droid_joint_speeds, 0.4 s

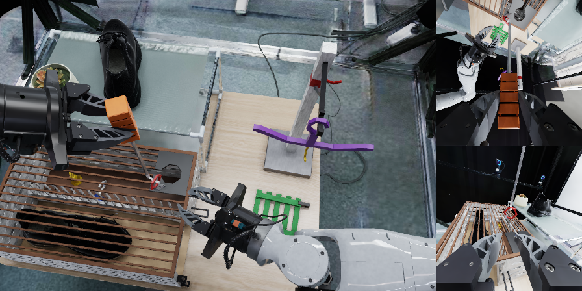R joints -24 -49 -26 -119 45 -8 -26, 304 125 238, 38 89 -24, 92 -34 18, 29. L joints 22 17 -32 -122 106 -27 55, 332 209 481, 36 -76 -54, 90 43 0, 29. Camera 86 33 928, 45 7 -89, 15 -99 0

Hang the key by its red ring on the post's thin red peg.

[0.01, -0.43, -0.04, 0.06, -0.51, 0.87, -0.54, 0.62, 0.00, 0.00, 0.00, 0.00, 0.00, 0.00, 0.00, 1.00]
